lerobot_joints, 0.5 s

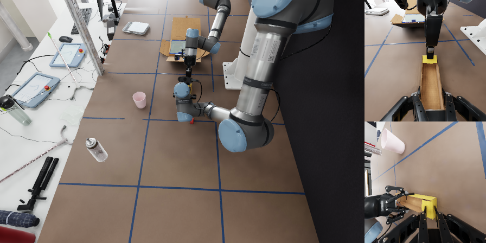R joints 21 -44 72 -40 105 92, 372 118 41, 6 56 -83, -10 -82 -56, 23. L joints -35 -107 -80 -161 -126 12, 384 224 13, -7 -57 -82, -99 11 1, 55. Camera 372 1111 1020, 2 -57 -82, -100 -3 -1
{"right_j1.pos": 20.9, "right_j2.pos": -44.2, "right_j3.pos": 71.9, "right_j4.pos": -40.1, "right_j5.pos": 105.1, "right_j6.pos": 92.1, "right_grip.pos": 26, "left_j1.pos": -34.7, "left_j2.pos": -107.2, "left_j3.pos": -80.0, "left_j4.pos": -161.2, "left_j5.pos": -125.6, "left_j6.pos": 12.4, "left_grip.pos": 62}

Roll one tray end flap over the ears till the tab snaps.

{"right_j1.pos": 20.5, "right_j2.pos": -36.6, "right_j3.pos": 72.3, "right_j4.pos": -67.1, "right_j5.pos": 104.2, "right_j6.pos": 87.1, "right_grip.pos": 26, "left_j1.pos": -34.7, "left_j2.pos": -107.3, "left_j3.pos": -80.0, "left_j4.pos": -161.2, "left_j5.pos": -125.6, "left_j6.pos": 12.4, "left_grip.pos": 80}
